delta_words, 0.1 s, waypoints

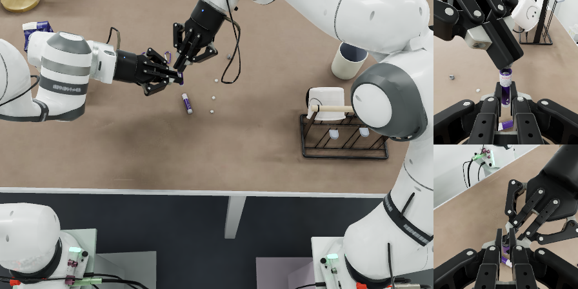R -82 816 572, -51 65 -56, -74 0 67, 11. L -93 865 571, 91 41 5, 5 0 -100, 12. Camera 998, 1 91 40, 100 -1 0

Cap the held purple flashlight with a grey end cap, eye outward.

R right 0 ccw 1 open 21 L down 1 tipnear 1 close 12
